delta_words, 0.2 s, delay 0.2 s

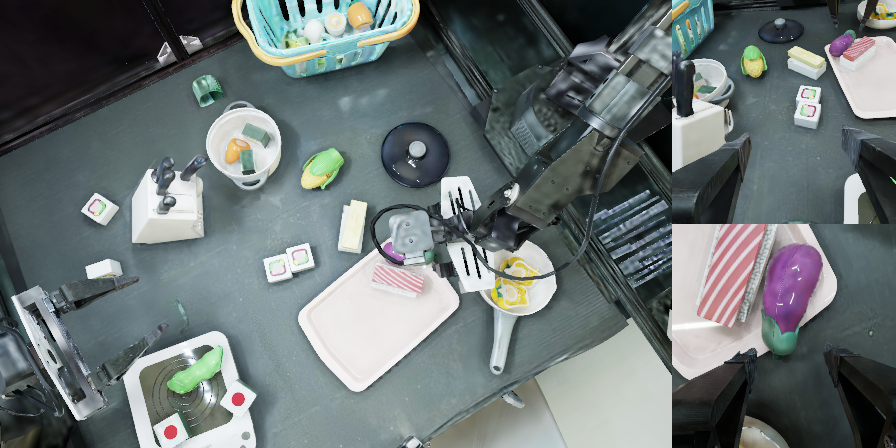R 147 654 119, -27 96 -4, -14 0 99, 43. L -230 536 30, 79 29 54, 55 4 -83, 60. Camera 700, 0 97 23, 100 0 0

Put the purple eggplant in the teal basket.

R left 7 down 13 near 1 tipaway 0 close 1 L right 0
